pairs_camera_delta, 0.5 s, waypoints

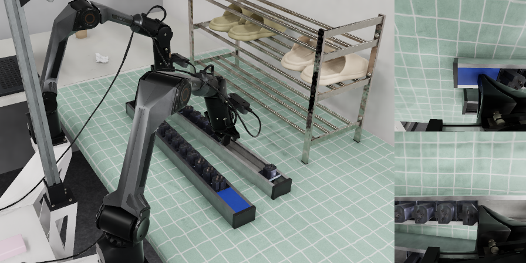R 84 28 1306, 21 68 70, 57 50 -65, 0. L -112 -134 1533, 0 83 56, 57 45 -68, 0. Camera 777, 0 -84 -54

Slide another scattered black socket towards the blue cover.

R: position x=+10 y=-4 z=-19 rotation rx=-0.1 ry=-1.0 rz=+0.0 | L: position x=-14 y=+26 z=+6 rotation rx=-2.3 ry=-2.5 rz=+3.2
